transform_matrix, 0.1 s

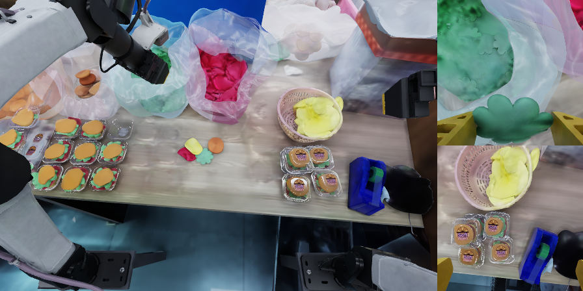R 274 -351 310, 44 0 -90, 3 -100 1, 94. L 476 180 198, 45 -14 -88, -48 -87 -11, 55. Camera 53 -3 569, 46 0 -89, 1 -100 1
right matrix: 0.896 0.031 0.442 0.274 0.033 -0.999 0.003 -0.351 0.442 0.012 -0.897 0.310; gripper: 0.094
left matrix: 0.753 -0.477 0.453 0.476 -0.468 -0.872 -0.141 0.180 0.462 -0.106 -0.881 0.198; gripper: 0.055

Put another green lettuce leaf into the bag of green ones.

right matrix: 0.896 0.030 0.443 0.274 0.033 -0.999 0.002 -0.351 0.443 0.012 -0.897 0.310
left matrix: 0.815 -0.257 0.520 0.513 -0.245 -0.965 -0.093 0.196 0.525 -0.051 -0.849 0.196; gripper: 0.050
